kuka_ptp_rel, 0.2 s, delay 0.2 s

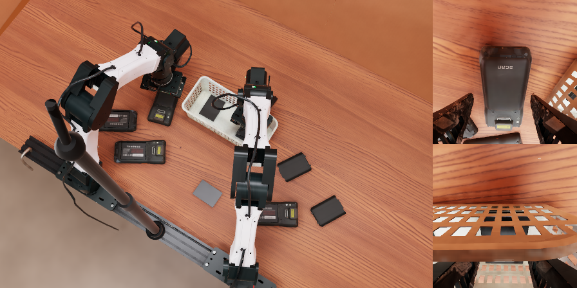R joints 27 130 100 -60 -1 28, 388 -58 36, 0 0 -100, -3 -100 0, 52. L joints -5 113 76 -54 0 -21, 353 217 46, 0 0 -100, 27 -96 0, 75. Camera -54 -205 1394, 24 15 -96, 52 -85 0

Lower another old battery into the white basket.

R: PTP_REL {A1 -0.07, A2 -0.07, A3 -0.17, A4 0.11, A5 0.00, A6 -0.06}
R: GRIP(44.9)
L: GRIP(75.8)
